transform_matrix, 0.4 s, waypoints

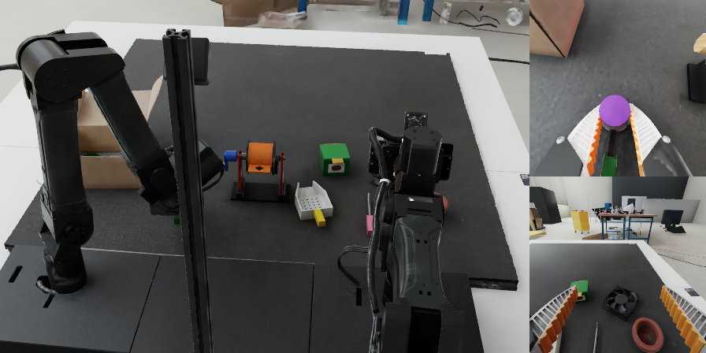R 243 -299 201, 99 -7 -10, -7 -100 2, 90. L 252 138 34, 73 12 -67, 21 -98 6, 27. Camera -727 -118 813, 81 7 -59, 8 -100 0
right matrix: 0.104 -0.066 0.992 0.243 0.017 -0.998 -0.068 -0.299 0.994 0.024 -0.102 0.201; gripper: 0.090
left matrix: 0.652 0.211 0.729 0.252 0.186 -0.976 0.116 0.138 0.735 0.060 -0.675 0.034; gripper: 0.027

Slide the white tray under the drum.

right matrix: 0.103 -0.066 0.992 0.243 0.017 -0.998 -0.069 -0.299 0.995 0.024 -0.102 0.201
left matrix: 0.650 0.212 0.730 0.252 0.184 -0.976 0.119 0.138 0.738 0.057 -0.673 0.035; gripper: 0.046
